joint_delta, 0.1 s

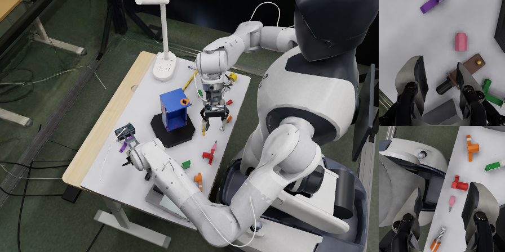R joints -28 -66 21 -109 0 -22 75, 248 98 208, -31 61 -73, 95 28 -17, 54. L joints 59 -42 -54 -94 32 -12 -61, 509 253 108, 44 -32 -84, -60 -80 0, 38. Camera 110 743 1244, 19 -51 -84, -94 -35 0

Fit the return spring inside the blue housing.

R526423449540458520518499 L500500500500500500500501
